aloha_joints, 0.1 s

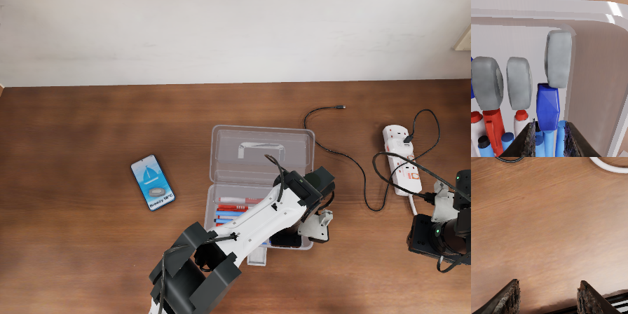R joints -19 71 64 -74 0 0, 211 -318 177, 14 -5 -99, -31 -95 0, 38. L joints -50 123 96 -66 1 45, 258 -48 56, -5 3 -100, -100 6 6, 18. Camera 58 47 878, 45 1 -89, 0 -100 -2
[-0.866, 2.155, 1.674, -1.155, 0.019, 0.784, 0.20, -0.330, 1.234, 1.111, -1.300, 0.001, 0.002, 0.42]

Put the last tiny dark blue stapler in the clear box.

[-0.862, 2.152, 1.687, -1.157, 0.016, 0.787, 0.20, -0.330, 1.234, 1.111, -1.300, 0.001, 0.002, 0.42]
